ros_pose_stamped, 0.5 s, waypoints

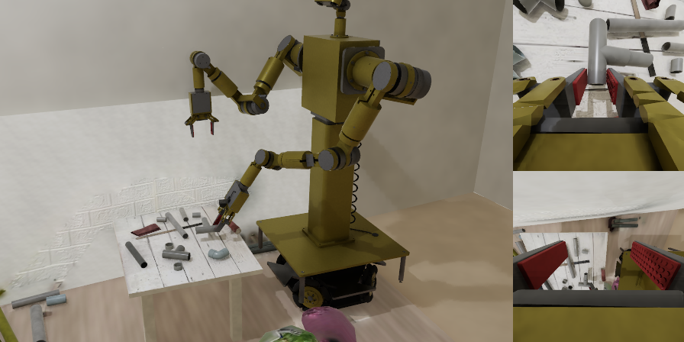R 454 -394 343, -3 -1 -100, -100 -1 3, 83. L 491 -34 64, 47 -21 -86, -7 -98 20, 28. Camera 942 1679 945, -32 -88 -34, -94 34 0
right_pose: {position: {x: 0.4538, y: -0.3937, z: 0.3433}, orientation: {x: 0.710, y: -0.704, z: -0.008, w: 0.015}}
right_gripper: {position: 0.0830}
left_pose: {position: {x: 0.4910, y: -0.0337, z: 0.0640}, orientation: {x: 0.964, y: -0.011, z: 0.246, w: 0.105}}
left_gripper: {position: 0.0283}

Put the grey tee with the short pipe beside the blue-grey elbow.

right_pose: {position: {x: 0.4542, y: -0.3937, z: 0.3439}, orientation: {x: 0.710, y: -0.704, z: -0.007, w: 0.015}}
left_pose: {position: {x: 0.4769, y: 0.0169, z: 0.1473}, orientation: {x: 0.963, y: -0.045, z: 0.241, w: 0.116}}
left_gripper: {position: 0.0000}
